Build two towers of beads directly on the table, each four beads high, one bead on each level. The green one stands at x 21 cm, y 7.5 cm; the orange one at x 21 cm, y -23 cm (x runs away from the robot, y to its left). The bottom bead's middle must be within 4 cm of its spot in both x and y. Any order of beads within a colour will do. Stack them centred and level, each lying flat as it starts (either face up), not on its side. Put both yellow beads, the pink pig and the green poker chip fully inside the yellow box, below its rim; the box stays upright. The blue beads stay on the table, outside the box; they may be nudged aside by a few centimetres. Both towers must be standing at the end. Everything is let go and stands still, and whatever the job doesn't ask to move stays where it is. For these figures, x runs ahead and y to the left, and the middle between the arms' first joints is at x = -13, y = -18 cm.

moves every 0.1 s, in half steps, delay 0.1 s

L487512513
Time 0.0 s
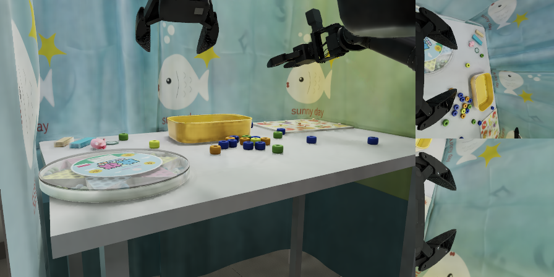C510 R558496568440530574578500563092e642487448 L478493427480559579597502523093e546455319

L477524526497500498500
L467532538490498496460e400536513
L461532547488498497460e382542525
L459534550488500497463
L458534552489500495480
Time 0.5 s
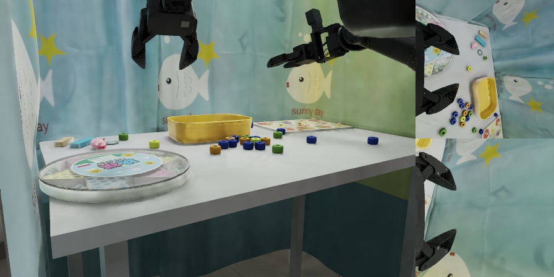C510 R558496568440530574578500563092e642487448 L470501435480566572597501525056e529463325

L460534553488500497494
L458534552488498497500
L461536551489498495500
L459536550489498495500e421514566
L461536551487498494500e422506567
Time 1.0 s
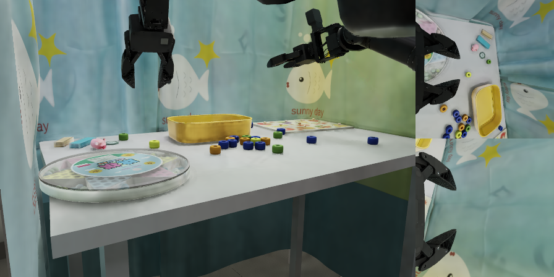C510 R558496568440530574578500563092e642487448 L458512448482576563596500528051e506471343

L459538547486498496500
L457536549486498496500
L459538547486498496500
L457536549486498496500
L460538545486498496500
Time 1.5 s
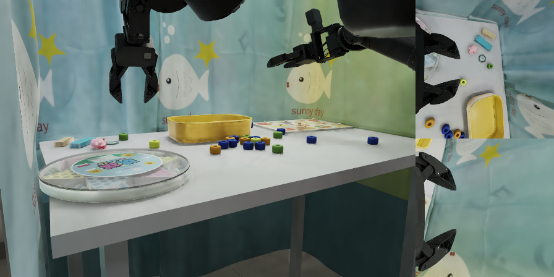C510 R558496568440530574578500563092e642487448 L449521458483583553595500530051e492471358

L459538547486498496500e444476566
L460540545486498496500e446470567
L455538542486498496500
L456540543486498496500
L462536542486498496500
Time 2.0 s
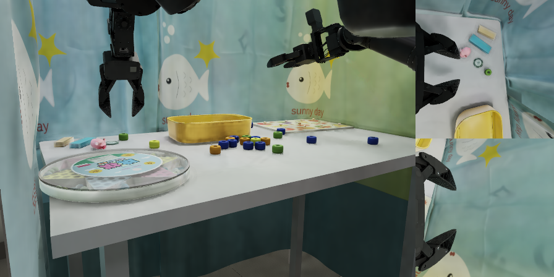C510 R558496568440530574578500563092e642487448 L437532470486590542595500532051e480466377

L469532535488498497500
L476526530492498497500
L483522523492498497500e482474540
L487518518494498498500e483474534
L482514510494500498500
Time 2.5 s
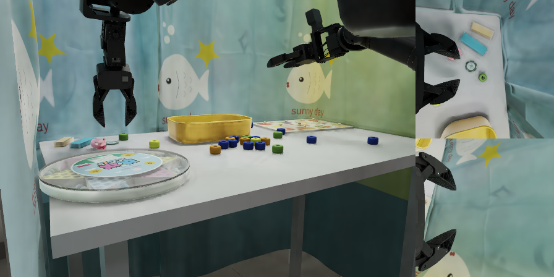C510 R558496568440530574578500563092e642487448 L433537476487592536594500534051e476461389

L486514508
L489510507497500501500
L494508506
L498508506498500499500
L497510505
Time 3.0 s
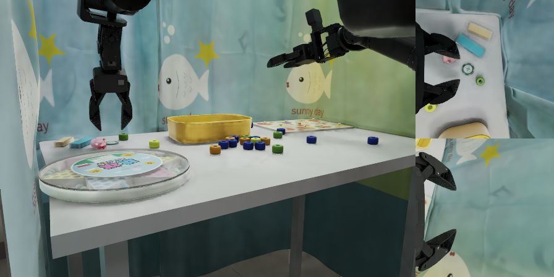C510 R558496568440530574578500563092e642487448 L430540477488593534594500534051e475458393

L496510507498498499500
L497510505
L500504504e493488507
Le492488502
L493500496
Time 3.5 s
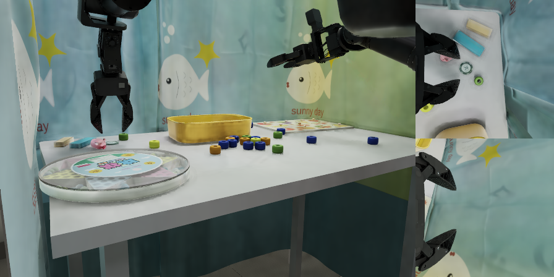C510 R558496568440530574578500563092e642487448 L430542479488594533594499535051e475457396

L497500498
hold
hold
hold
hold
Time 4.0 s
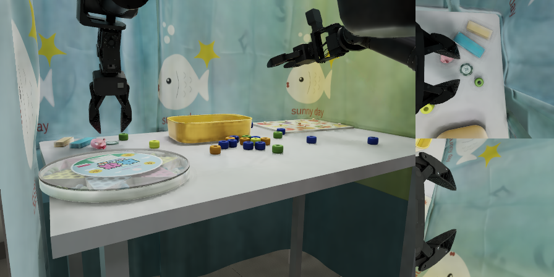C510 R558496568440530574578500563092e642487448 L430542478488594533594500535051e474457396

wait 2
L498502503
L496504507
L496504510
L500504512
L500504512
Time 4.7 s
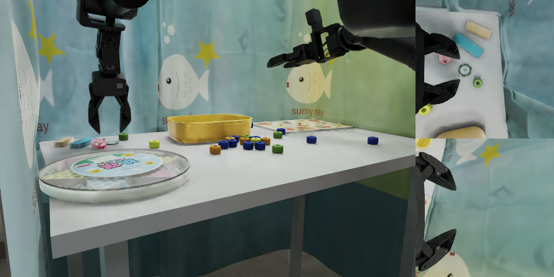C510 R558496568440530574578500563092e642487448 L429542480488594533594500535051e474456397

L500504512
L498504511
L498504511
L499504509
L500506507
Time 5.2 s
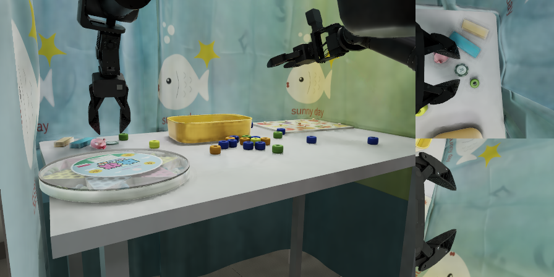C510 R558496568440530574578500563092e642487448 L428543482488594533594500535051e475455400

L500508507
L500510507e498492511
L500510507e498492511
L496510502
L497510501
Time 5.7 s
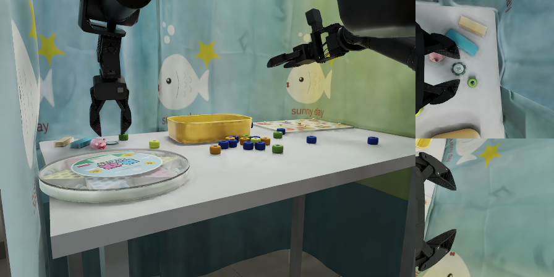C510 R558496568440530574578500563092e642487448 L427545483488594533594500535051e475455402

L502506504
L502508504
L501510503
L502510501
L502508501
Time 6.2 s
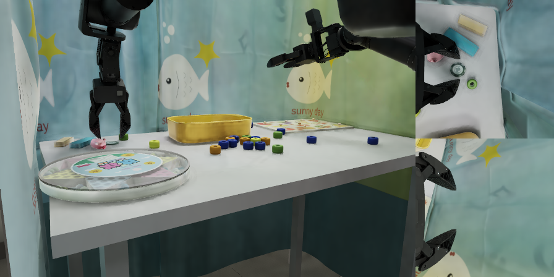C510 R558496568440530574578500563092e642487448 L427547483488594533594500535051e475455403

L503508502
L503508502
L502508501
L502508501
L502508501
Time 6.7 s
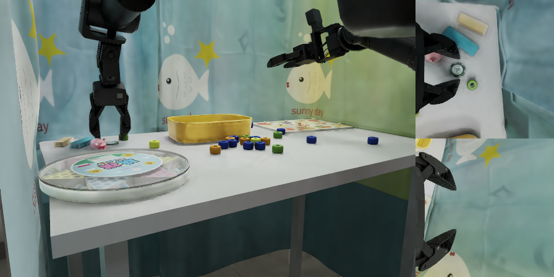C510 R558496568440530574578500563092e642487448 L427549484488594533594500535051e476455404

L502506501
L502506501
L502508501
L503508502
L502506501
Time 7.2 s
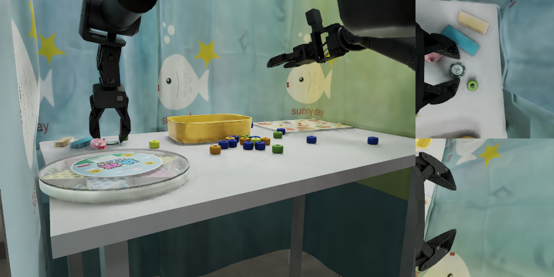C510 R558496568440530574578500563092e642487448 L427550484488594533594500535051e476455404

L503508499
L504508498
L500500500
hold
hold
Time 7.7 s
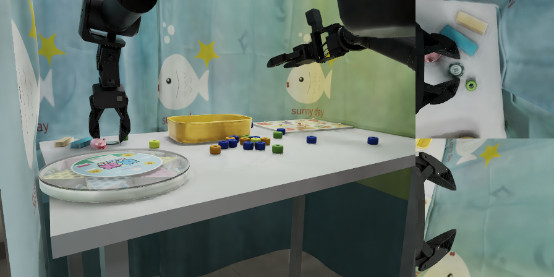C510 R558496568440530574578500563092e642487448 L427550484488594533594500535051e476455405

hold
hold
L502500501500500500492
L502500501500500500492
L500500500500500500483
L499500497500500500487
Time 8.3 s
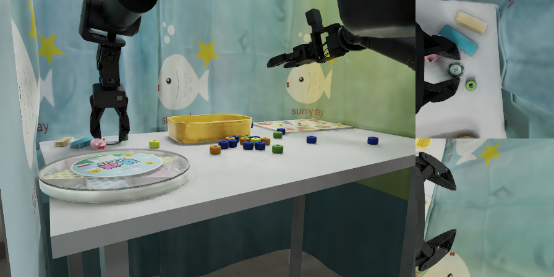C510 R558496568440530574578500563092e642487448 L427550485488594533594500535042e476455405

L499500497500500500491
L499502497500500500494
L499502497500500500494
L499502497500500500494
L503480499500500500504
L506458499
L517432511
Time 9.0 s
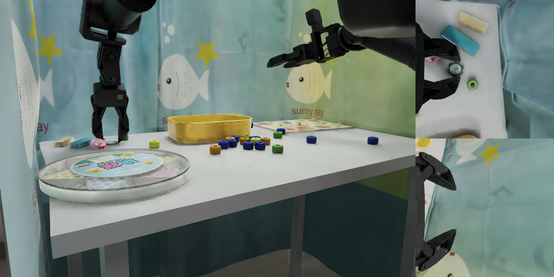C510 R558496568440530574578500563092e642487448 L428547483488594532594500535039e476455404

L530418519
L548432525
L553446529
L565466529
L568474531
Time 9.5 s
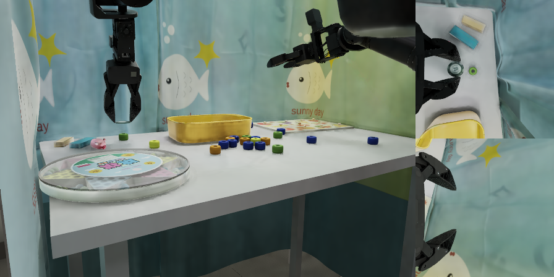C510 R558496568440530574578500563092e642487448 L439533487487594532594501535039e477457402

L571484530
L572488531e524522515
L574490532e525520516
L567492525
L573494527
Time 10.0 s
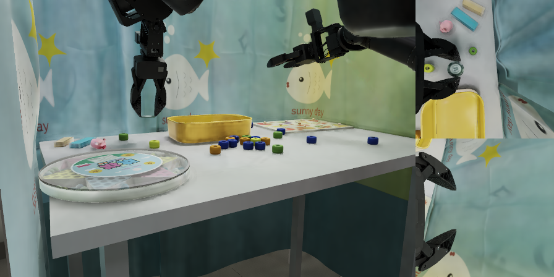C510 R558496568440530574578500563092e642487448 L456532492487594532594501535039e484464405

L572494529
L570494528
L571494526
L571500526
L571506526
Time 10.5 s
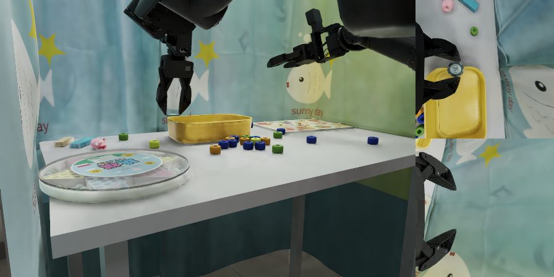C510 R558496568440530574578500563092e642487448 L475532498487594532594501535039e493470409

L571516526e517510506
L568524526e507504500
L546540513
L536542511
L528534508
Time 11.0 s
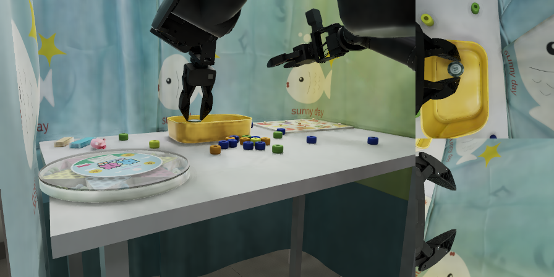C510 R558496568440530574578500563092e642487448 L487539503488594533594500535039e496472409

L517528506e485492498
L511526505e479488496
L498524499
L501516503
L500508504
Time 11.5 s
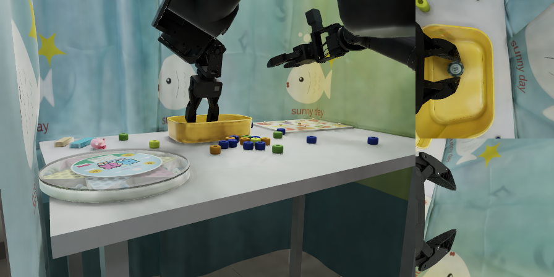C510 R558496568440530574578500563092e642487448 L491546503488594533594500534039e495472408

L498506503
L500506504e489490503
L498508503e487490501
L496508502
L498506503
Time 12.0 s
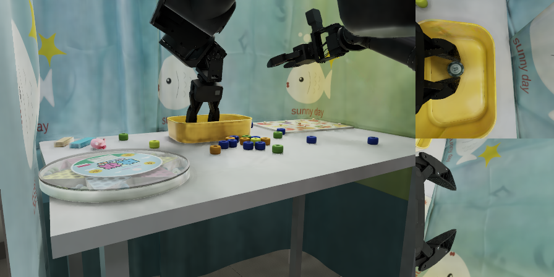C510 R558496568440530574578500563092e642487448 L491549503488594533594500534039e494471408

L497504505
L497500505
L498498503
L498496503
L498496503
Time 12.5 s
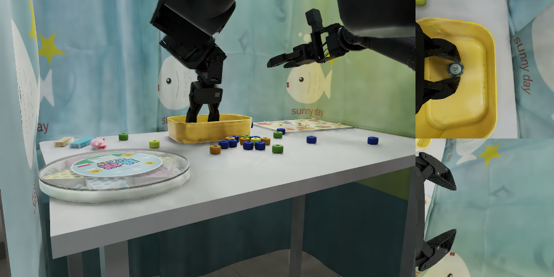C510 R558496568440530574578500563092e642487448 L491549504488594533594500534039e494471408

L498496503
L498496503
L498498503
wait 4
L500500500500500500514
L500498500500500500510
L500498500500500500507
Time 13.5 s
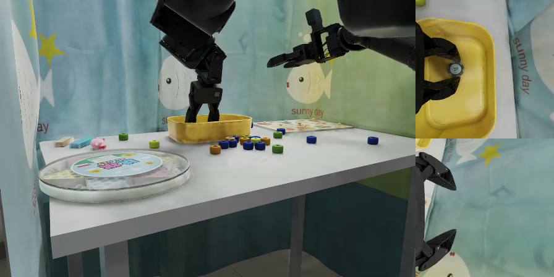C510 R558496568440530574578500563092e642487448 L491549504488594533594500534047e494471408

L500496500
L499476497
L497456498500496500500
L481438493500488500500
L472430485500484500500
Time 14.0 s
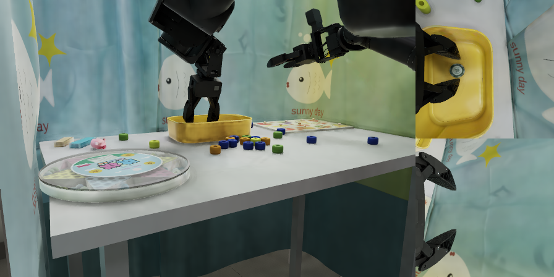C510 R558496568440530574578500563092e642487448 L489541502486594532593501538048e493471407

L459442479503484499500
L453458473503484499500e474494467
L441476463502484501500e468492461
L436484462501486503500
L439494462500486500500
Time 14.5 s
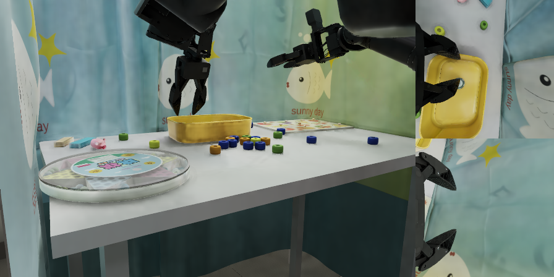C510 R558496568440530574578500563092e642487448 L475531495481593531586501551048e488470400

L439498462500484500500
L439500462502484501500
L439502462502486501500
L437502461500486500500
L437502461500484500500
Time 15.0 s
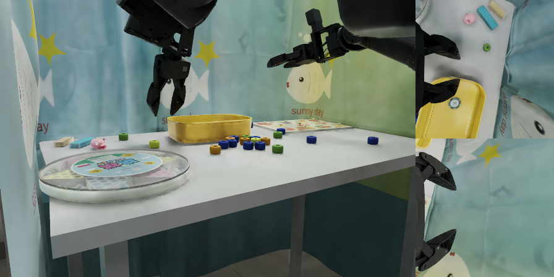C510 R558496568440530574578500563092e642487448 L460531485477593529579500562048e484469393

L439502462500484500500
L440504460500484500500
L437504461500484500500
L437504461500484500500
L437504461502484501500
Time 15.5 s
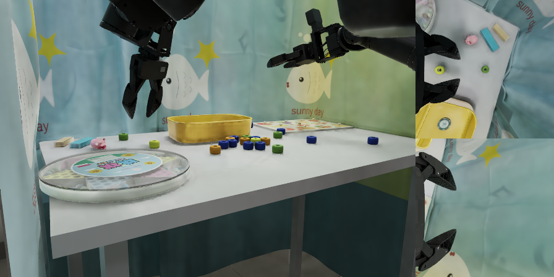C510 R558496568440530574578500563092e642487448 L446531477474593526570500571048e481467387

L438504459502484501500
L442508461500486500500
L450510466500488500500
L462508474500490500500
L472510480500492500500
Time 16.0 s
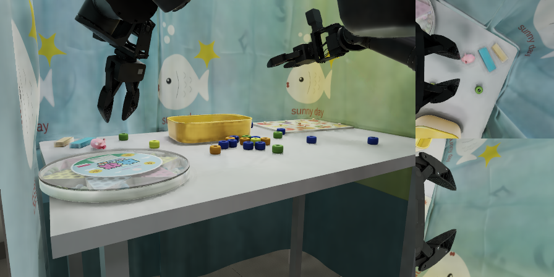C510 R558496568440530574578500563092e642487448 L433533469470592524562500578048e479465383

L476512485500494500500
L482512487500494500500
L484508488
L489506491
L491508492498496499500
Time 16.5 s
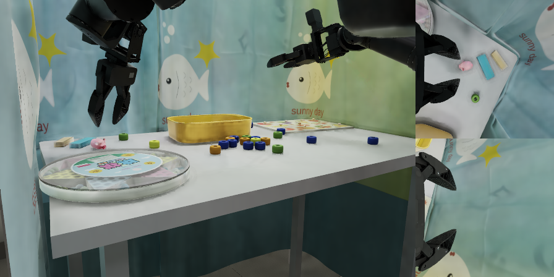C510 R558496568440530574578500563092e642487448 L429535467469592523559499581048e478464382

L496510495
L497510498
L498510499
L498510499
L498506499
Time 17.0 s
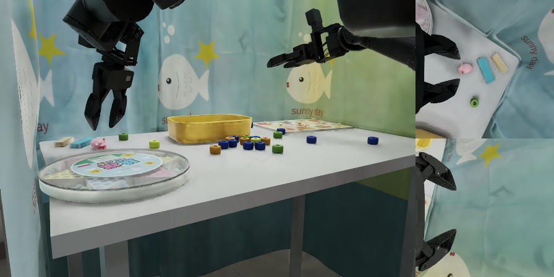C510 R558496568440530574578500563092e642487448 L427537466469593522558500582048e478464382

hold
hold
hold
L489510507
L477522514
L482530514
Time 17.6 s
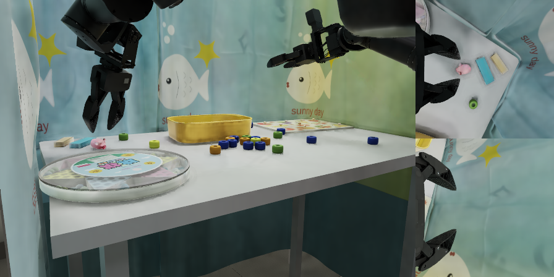C510 R558496568440530574578500563092e642487448 L424540467469593522558500582048e478464384

L492534509
L500536504
L501536503
L503526502
L503516502
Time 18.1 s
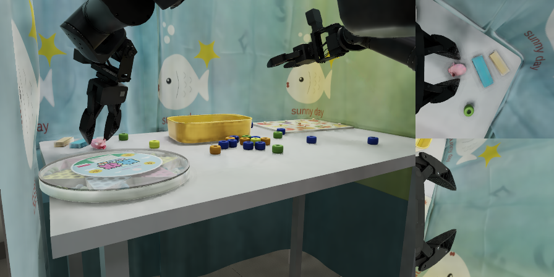C510 R558496568440530574578500563092e642487448 L423547468469593522558500582048e478463387

L503506502500498500466
L503502502500498500466
L503502502500500500474
L503502502500500500487
L503502502500500500488
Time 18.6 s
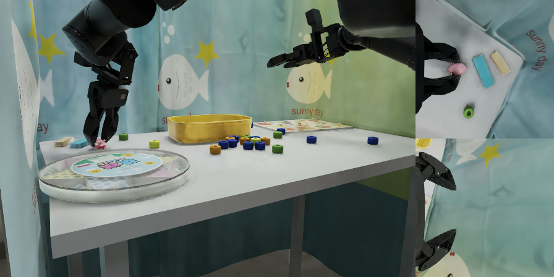C510 R558496568440530574578500563092e642487448 L423548468469593521557500582027e478464388

L503502502500500500488
L505482503501502498490
L508460503501504498490
L515438510502508501490
L523428517501512503490
